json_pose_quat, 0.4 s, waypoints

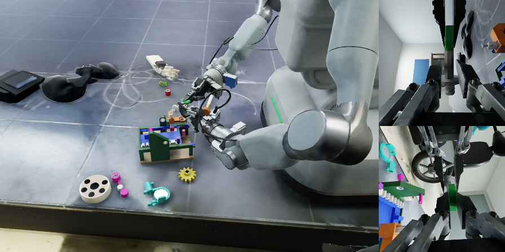R 371 -19 227, 60 80 0, 2 -1 100, 11. L 388 9 228, 62 -79 -1, 0 0 -100, 20. Camera 368 863 873, -1 -76 -65, -100 2 0
{"right": {"position": [0.371, -0.019, 0.227], "rotation": [0.215, 0.231, 0.670, 0.672], "gripper": 0.011}, "left": {"position": [0.388, 0.009, 0.228], "rotation": [0.230, -0.232, 0.670, -0.666], "gripper": 0.020}}

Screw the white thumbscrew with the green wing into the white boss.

{"right": {"position": [0.370, -0.019, 0.227], "gripper": 0.000}, "left": {"position": [0.349, 0.058, 0.227], "rotation": [0.230, -0.232, 0.670, -0.667]}}
